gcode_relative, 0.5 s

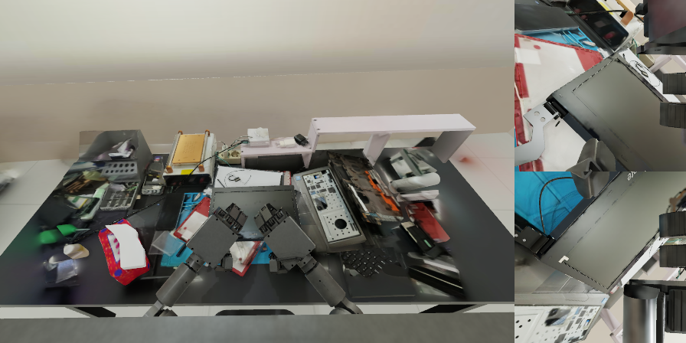R 405 -68 104, 57 0 -82, -81 -19 -56, 64, tips -59 -55 144, -75 -127 142, -52 -147 140, -6 -90 64. L 411 90 96, 44 8 -90, 88 -23 41, 62, tips -58 76 133, -69 145 128, -48 173 130, -11 105 32. Base. Camera 59 -2 748, 68 -1 -73, -1 -100 1

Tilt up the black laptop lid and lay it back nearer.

T1 G91 G1 X1.8 Y-1.8 Z-5.9 A0.0 B-0.1 C0.0 S65.2
T2 G91 G1 X0.3 Y-2.3 Z-7.8 A0.2 B0.2 C-0.2 S64.9
T2 M100 (index) -0.4 0.9 0.2
T2 M100 (middle) -0.4 0.9 0.0
